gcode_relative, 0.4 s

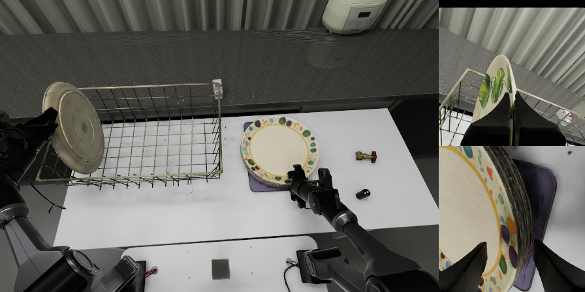R 263 -270 72, 54 4 -84, -83 -9 -54, 51. L 391 434 370, 97 -12 -21, -1 -89 45, 4. Camera 4 5 865, 47 -3 -88, -6 -100 0

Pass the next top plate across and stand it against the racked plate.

T1 G91 G1 X-0.7 Y0.1 Z-27.9 A-0.2 B0.1 C0.1 S51.7
T2 G91 G1 X6.8 Y38.8 Z-24.0 A0.3 B3.2 C-7.5 S0.0
